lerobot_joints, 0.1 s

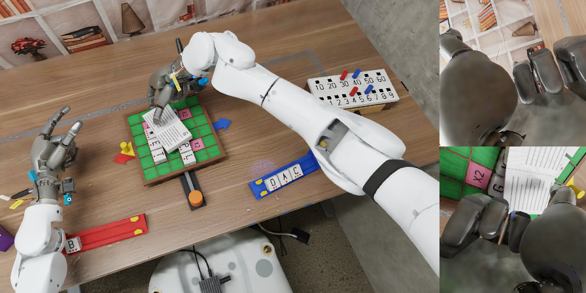R joints -3 -18 -52 -62 -17 -20 52, 633 17 94, -45 29 -85, -88 3 47, 50, tips -68 -134 232, -64 -196 233, -30 -138 133, -6 -138 135, 8 -150 123. L joints 49 30 22 -74 -38 -17 -1, 646 203 150, 39 -92 9, 82 31 -48, 94, tips -80 113 220, -84 227 218, -35 150 122, -17 156 123, 5 158 114. Camera 173 11 783, 41 -15 -90, -35 -94 0
{"right_j1.pos": -3.4, "right_j2.pos": -18.1, "right_j3.pos": -51.8, "right_j4.pos": -62.1, "right_j5.pos": -17.4, "right_j6.pos": -19.6, "right_j7.pos": 52.1, "right_grip.pos": 53, "right_thumb_x.pos": -67.7, "right_thumb_y.pos": -134.0, "right_thumb_z.pos": 232.1, "right_index_x.pos": -64.4, "right_index_y.pos": -196.1, "right_index_z.pos": 232.7, "right_middle_x.pos": -29.9, "right_middle_y.pos": -138.2, "right_middle_z.pos": 133.4, "right_ring_x.pos": -6.2, "right_ring_y.pos": -138.3, "right_ring_z.pos": 134.7, "right_little_x.pos": 7.8, "right_little_y.pos": -149.8, "right_little_z.pos": 123.4, "left_j1.pos": 48.7, "left_j2.pos": 30.4, "left_j3.pos": 22.1, "left_j4.pos": -74.0, "left_j5.pos": -38.3, "left_j6.pos": -16.9, "left_j7.pos": -1.3, "left_grip.pos": 100, "left_thumb_x.pos": -80.1, "left_thumb_y.pos": 112.7, "left_thumb_z.pos": 219.5, "left_index_x.pos": -83.7, "left_index_y.pos": 226.8, "left_index_z.pos": 218.4, "left_middle_x.pos": -35.1, "left_middle_y.pos": 150.2, "left_middle_z.pos": 122.3, "left_ring_x.pos": -16.6, "left_ring_y.pos": 155.7, "left_ring_z.pos": 122.7, "left_little_x.pos": 4.8, "left_little_y.pos": 158.2, "left_little_z.pos": 113.9}

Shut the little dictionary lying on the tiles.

{"right_j1.pos": -4.2, "right_j2.pos": -21.7, "right_j3.pos": -50.5, "right_j4.pos": -71.4, "right_j5.pos": -17.7, "right_j6.pos": -24.7, "right_j7.pos": 55.3, "right_grip.pos": 52, "right_thumb_x.pos": -67.7, "right_thumb_y.pos": -134.0, "right_thumb_z.pos": 232.1, "right_index_x.pos": -64.4, "right_index_y.pos": -196.2, "right_index_z.pos": 232.7, "right_middle_x.pos": -29.9, "right_middle_y.pos": -138.2, "right_middle_z.pos": 133.4, "right_ring_x.pos": -6.2, "right_ring_y.pos": -138.3, "right_ring_z.pos": 134.7, "right_little_x.pos": 7.8, "right_little_y.pos": -149.8, "right_little_z.pos": 123.4, "left_j1.pos": 48.7, "left_j2.pos": 30.4, "left_j3.pos": 22.1, "left_j4.pos": -74.0, "left_j5.pos": -38.3, "left_j6.pos": -16.9, "left_j7.pos": -1.3, "left_grip.pos": 100, "left_thumb_x.pos": -80.1, "left_thumb_y.pos": 112.6, "left_thumb_z.pos": 219.5, "left_index_x.pos": -83.7, "left_index_y.pos": 226.8, "left_index_z.pos": 218.4, "left_middle_x.pos": -35.1, "left_middle_y.pos": 150.2, "left_middle_z.pos": 122.3, "left_ring_x.pos": -16.6, "left_ring_y.pos": 155.7, "left_ring_z.pos": 122.7, "left_little_x.pos": 4.8, "left_little_y.pos": 158.3, "left_little_z.pos": 113.9}
